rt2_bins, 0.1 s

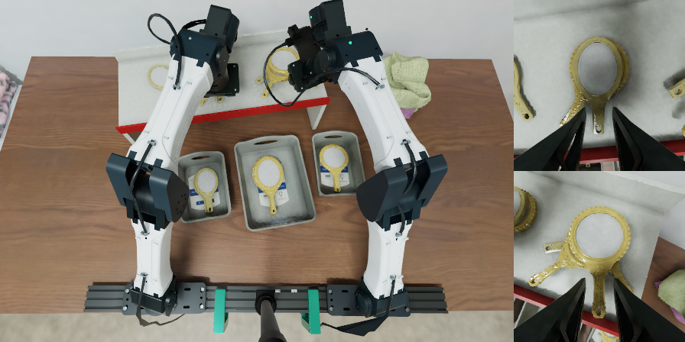R 529 -75 202, 45 25 -86, 47 -88 -1, 39. L 501 124 189, 38 3 -92, 6 -100 -1, 37. Camera 65 34 792, 34 -1 -94, 1 -100 1

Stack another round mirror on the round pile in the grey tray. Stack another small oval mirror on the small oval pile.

0 128 128 128 128 128 128 161 128 128 128 128 127 127 147
